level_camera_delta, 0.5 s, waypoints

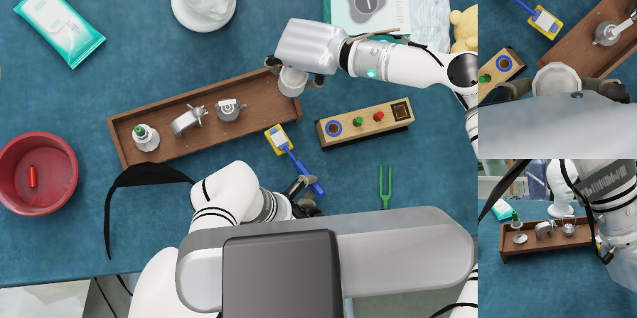R 97 903 289, -11 96 -24, -91 0 41, 49, tips -6 64 132, -6 135 139, -13 89 82, -31 89 77, -50 95 73. L 140 961 107, 61 29 74, 16 87 -47, 17, tips -6 74 127, -5 117 135, 6 83 82, 24 84 76, 43 90 74. Camera 1111, 0 99 15, 100 0 0

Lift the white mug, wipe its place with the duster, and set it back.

R473547497500499501451t500500500i500500500 L500500500500500500483t500500500i500500500r500500500l500500500
